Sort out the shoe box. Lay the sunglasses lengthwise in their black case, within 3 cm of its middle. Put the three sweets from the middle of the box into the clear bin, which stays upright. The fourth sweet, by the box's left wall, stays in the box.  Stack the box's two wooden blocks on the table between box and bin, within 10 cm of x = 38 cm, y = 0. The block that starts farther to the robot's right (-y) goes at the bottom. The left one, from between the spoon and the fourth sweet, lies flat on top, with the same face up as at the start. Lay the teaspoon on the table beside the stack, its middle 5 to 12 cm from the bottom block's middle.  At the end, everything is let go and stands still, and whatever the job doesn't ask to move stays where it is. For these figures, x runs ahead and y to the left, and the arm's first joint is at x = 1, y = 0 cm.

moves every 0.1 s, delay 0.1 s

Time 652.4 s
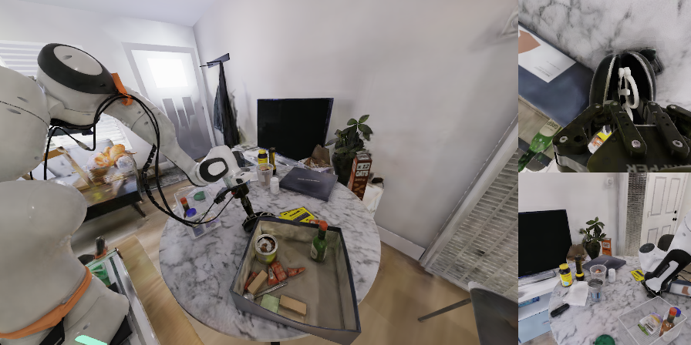C528 R485628377534589470484537592028e386492358

R506509498502499497490
R506509498502499497490
R506507498501499498490
R505505499
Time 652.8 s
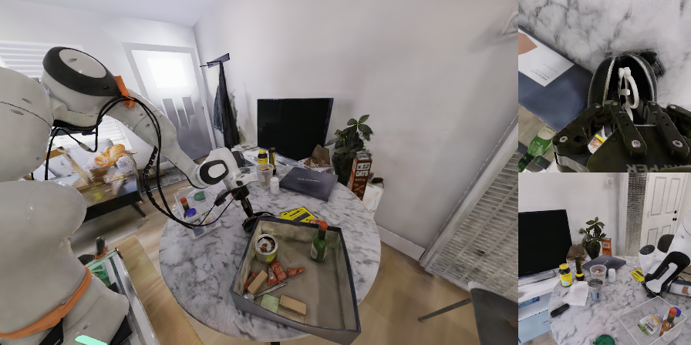C528 R485630377534589471484536592028e386493359

R505503500
R505502500501498498490
R505501500501499498490
R505501500
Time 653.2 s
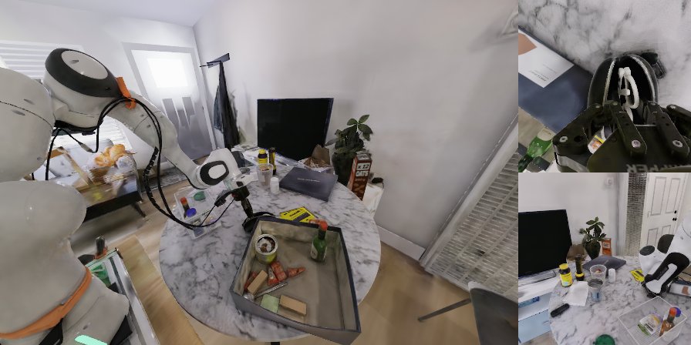C528 R486631377534589471484536592028e386494359

R504501499
R503501499
R502501499
hold
